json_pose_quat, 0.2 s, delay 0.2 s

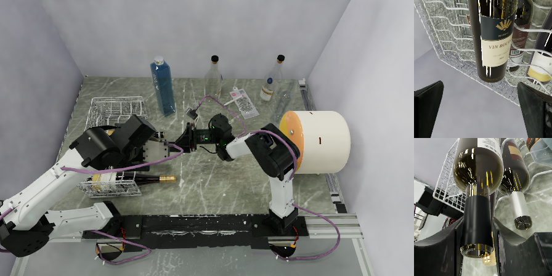R 261 94 135, -4 100 0, 70 3 -71, 29. L 199 226 257, 59 0 -80, -80 2 -59, 87. Camera -189 1 931, 52 -4 -85, -1 -100 4
{"right": {"position": [0.261, 0.094, 0.135], "rotation": [0.660, -0.647, -0.284, -0.255], "gripper": 0.029}, "left": {"position": [0.199, 0.226, 0.257], "rotation": [0.225, -0.664, 0.680, -0.217], "gripper": 0.087}}

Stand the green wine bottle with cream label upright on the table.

{"right": {"position": [0.262, 0.044, 0.144], "rotation": [0.650, -0.655, -0.270, -0.275], "gripper": 0.000}, "left": {"position": [0.218, 0.190, 0.221], "rotation": [0.201, -0.691, 0.660, -0.215]}}
